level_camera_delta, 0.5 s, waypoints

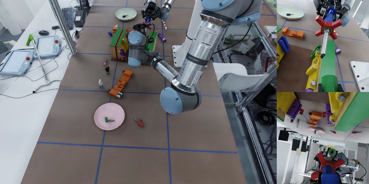R 69 751 1198, -20 20 -96, 98 12 -18, 26. L 54 797 1006, 25 66 71, 96 -26 -9, 31. Camera 1026, 0 82 58, 100 0 0

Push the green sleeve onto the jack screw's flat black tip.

R500500500500500500474 L490493512512504515469
